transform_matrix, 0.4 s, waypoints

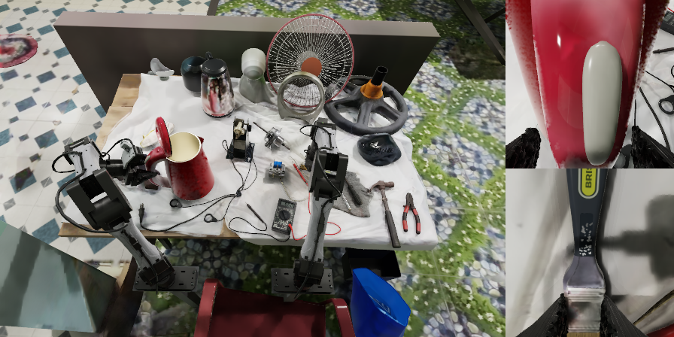R 460 -305 13, 0 -1 -100, -98 21 0, 22. L 330 301 191, 36 -80 -48, -90 -43 4, 62. Camera -183 -42 996, 54 -1 -84, 1 -100 2
right matrix: -0.206 -0.979 -0.002 0.460 -0.979 0.206 -0.008 -0.305 0.008 0.000 -1.000 0.013; gripper: 0.022
left matrix: 0.243 -0.901 0.359 0.330 -0.421 -0.431 -0.798 0.301 0.874 0.043 -0.484 0.191; gripper: 0.062

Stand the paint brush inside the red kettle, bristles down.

right matrix: -0.194 -0.980 0.036 0.458 -0.963 0.197 0.183 -0.285 -0.187 0.001 -0.982 0.070; gripper: 0.000
left matrix: 0.278 -0.878 0.389 0.309 -0.480 -0.478 -0.735 0.333 0.832 0.018 -0.555 0.197
